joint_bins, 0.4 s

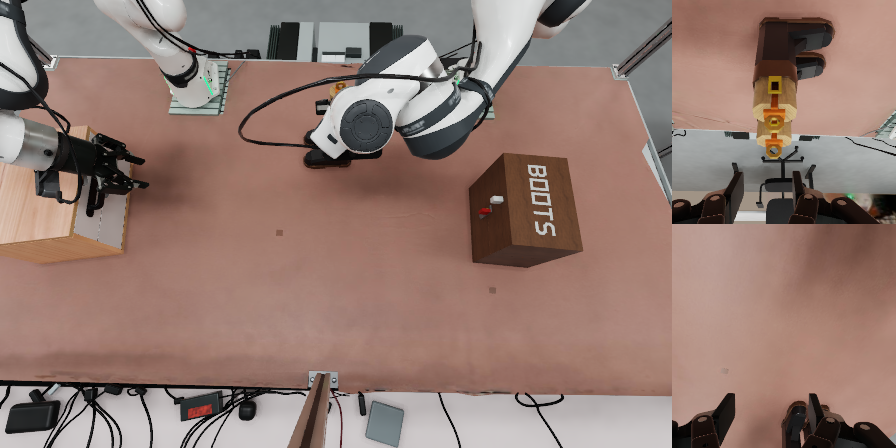R joints -16 0 12 -120 26 104 57, 489 -453 286, -19 44 -88, -94 -33 4, 66. L joints -24 35 -23 -66 -23 70 -54, 338 45 369, -72 -7 -70, 9 -100 1, 44. Camera 836 32 936, -32 -1 -95, -2 100 0

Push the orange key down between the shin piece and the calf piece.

done
